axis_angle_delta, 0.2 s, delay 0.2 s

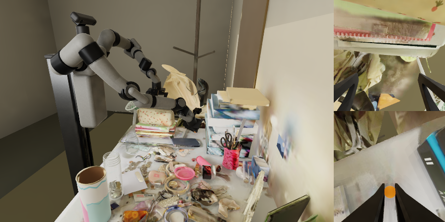R 558 129 16, 28 49 -82, 89 -46 3, 14. L 314 179 172, 1 0 -100, -100 0 -1, 89. Camera 485 -963 539, -9 94 -34, 100 10 0

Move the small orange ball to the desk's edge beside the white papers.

right position: -0.2 0.4 0.3; rotation: -0.36 0.62 -0.70 3.7; gripper: 0.9
